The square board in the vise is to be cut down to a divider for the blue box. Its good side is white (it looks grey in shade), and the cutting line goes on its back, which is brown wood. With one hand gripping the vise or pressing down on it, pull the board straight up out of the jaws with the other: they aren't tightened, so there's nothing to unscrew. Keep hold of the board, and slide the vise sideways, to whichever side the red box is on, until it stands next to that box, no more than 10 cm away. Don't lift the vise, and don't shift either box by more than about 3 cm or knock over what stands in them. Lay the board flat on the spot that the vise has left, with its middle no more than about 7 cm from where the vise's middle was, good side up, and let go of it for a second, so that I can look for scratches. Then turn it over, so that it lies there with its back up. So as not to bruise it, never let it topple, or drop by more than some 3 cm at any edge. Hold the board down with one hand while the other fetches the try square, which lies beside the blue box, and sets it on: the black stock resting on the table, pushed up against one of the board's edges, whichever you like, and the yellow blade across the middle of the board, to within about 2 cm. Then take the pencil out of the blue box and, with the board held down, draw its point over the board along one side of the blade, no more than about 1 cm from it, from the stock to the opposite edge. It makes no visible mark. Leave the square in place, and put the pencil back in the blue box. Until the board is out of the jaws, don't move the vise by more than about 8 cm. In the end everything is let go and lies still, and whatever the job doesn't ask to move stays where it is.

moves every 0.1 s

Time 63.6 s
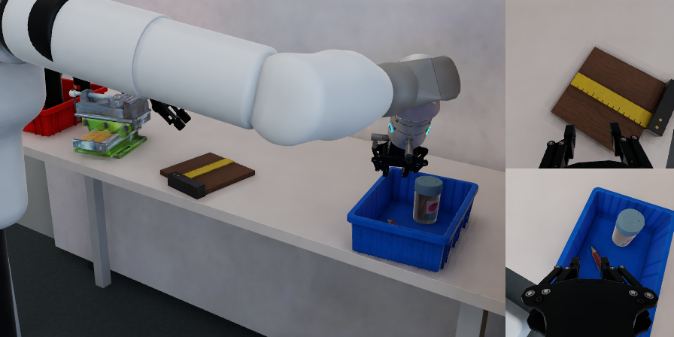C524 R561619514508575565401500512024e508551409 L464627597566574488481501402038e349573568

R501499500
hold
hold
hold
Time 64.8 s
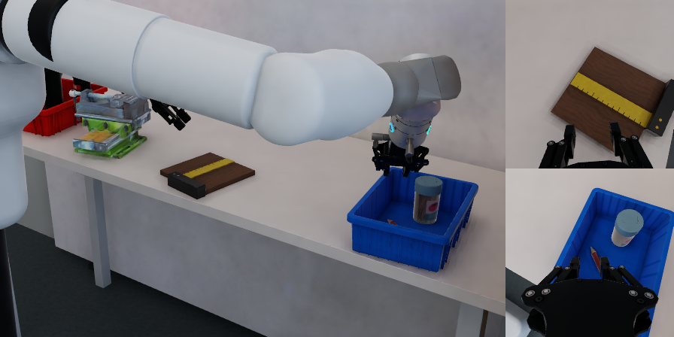C524 R561618514508575565401500512024e508551409 L464627597566574488481501402038e349573568

done
